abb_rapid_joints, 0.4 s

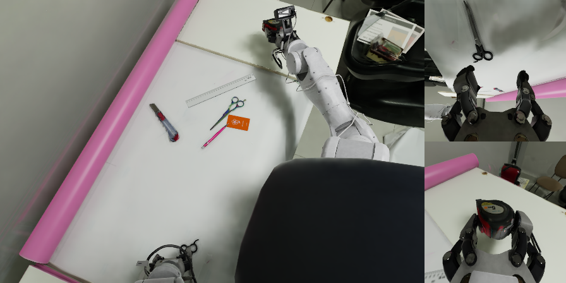R joints -104 -51 141 -84 -50 9 24, 295 -832 119, 59 -75 -29, -78 -62 2, 75. L joints 169 44 -160 -126 -175 -18 53, 309 84 69, 14 -26 -95, 88 48 0, 83. Camera 211 23 917, 15 -35 -92, -92 -39 0
T_ROB_R: MoveAbsJ [-103.8,-50.9,141.1,-84.2,-50.3,9.2,24.0], vmax, fine, tool0;
T_ROB_R: g_MoveTo 74.9;
T_ROB_L: MoveAbsJ [169.4,43.5,-159.7,-126.2,-175.3,-17.6,52.6], vmax, fine, tool0;
T_ROB_L: g_MoveTo 83.1;

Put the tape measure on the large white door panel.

T_ROB_R: MoveAbsJ [-90.9,-45.4,133.6,-67.3,-52.6,16.1,18.0], vmax, fine, tool0;
T_ROB_R: g_MoveTo 34.5;
T_ROB_L: g_MoveTo 83.9;
